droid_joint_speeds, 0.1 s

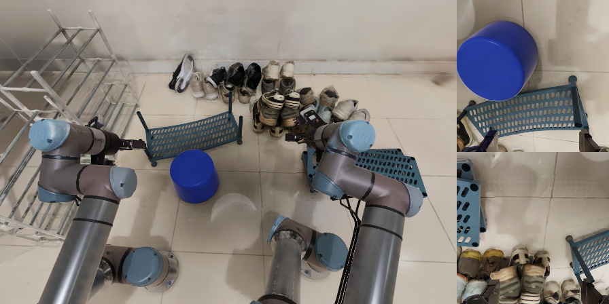R joints 60 -136 126 -111 -68 -18, 370 -264 362, 60 9 -80, 4 99 14, 88. L joints 81 -125 120 -115 -99 -4, 376 353 370, 47 -23 -85, 17 97 -17, 88. Camera -96 24 1000, 56 -2 -83, -7 -100 -2

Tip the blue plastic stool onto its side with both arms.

[1.23, 0.26, 0.43, -1.31, -0.64, 1.27, 0.00, 0.26, 0.22, 0.18, -0.33, -0.58, 0.40, 0.00]
